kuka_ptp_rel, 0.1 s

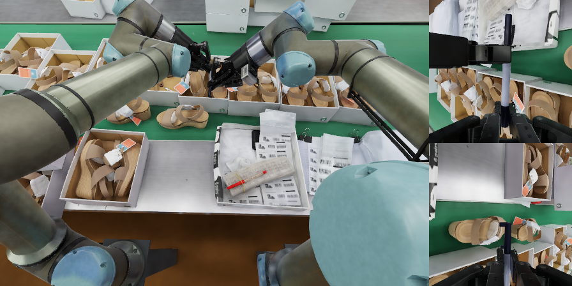R joints 91 -79 99 -112 -46 2, 547 24 250, 0 71 -70, 0 70 71, 11. L joints 70 -68 91 -132 -132 -28, 621 32 249, 0 -71 -71, -1 71 -71, 11. Camera 68 -3 757, 46 2 -89, 3 -100 -1

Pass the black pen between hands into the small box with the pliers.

R: PTP_REL {A1 -0.73, A2 -0.60, A3 -0.44, A4 1.85, A5 0.01, A6 -1.05}
R: GRIP(44.8)
L: GRIP(0.0)
